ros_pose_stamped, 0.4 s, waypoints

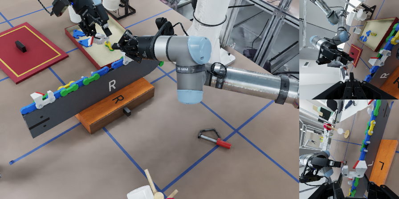R 481 -79 281, -7 78 -63, 21 -60 -77, 64. L 485 -2 296, 30 -88 -38, -33 28 -90, 0. Camera 936 621 904, -47 -46 -75, -75 66 7
right_pose: {position: {x: 0.4814, y: -0.0789, z: 0.2814}, orientation: {x: -0.895, y: -0.112, z: -0.015, w: 0.431}}
right_gripper: {position: 0.0639}
left_pose: {position: {x: 0.4852, y: -0.0016, z: 0.2963}, orientation: {x: -0.227, y: 0.798, z: -0.558, w: 0.028}}
left_gripper: {position: 0.0000}

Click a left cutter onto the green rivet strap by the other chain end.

right_pose: {position: {x: 0.5241, y: -0.0838, z: 0.2418}, orientation: {x: -0.827, y: -0.347, z: -0.153, w: 0.415}}
right_gripper: {position: 0.0236}
left_pose: {position: {x: 0.5375, y: 0.0075, z: 0.2522}, orientation: {x: -0.421, y: 0.750, z: -0.484, w: -0.164}}
